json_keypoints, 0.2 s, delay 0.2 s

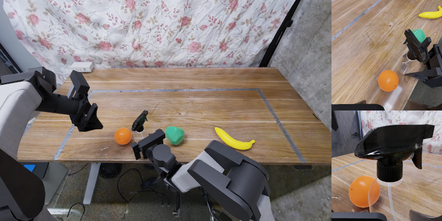R 396 131 43, 82 57 -5, 57 -82 0, 74. L 389 281 188, 42 -61 -68, -82 -57 1, 73. Camera 19 23 632, 68 1 -73, 0 -100 -1
{"right": {"points": [296.9, 62.9, 49.2, 368.9, 169.7, 42.9, 422.2, 92.4, 42.8]}, "left": {"points": [339.3, 354.0, 269.0, 351.0, 254.8, 187.9, 427.3, 308.0, 187.1]}}

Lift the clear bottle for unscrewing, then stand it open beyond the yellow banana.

{"right": {"points": [299.2, 62.1, 48.2, 370.3, 169.3, 40.1, 424.2, 92.3, 40.8]}, "left": {"points": [339.3, 354.0, 269.1, 350.5, 254.5, 188.0, 427.6, 308.2, 187.2]}}
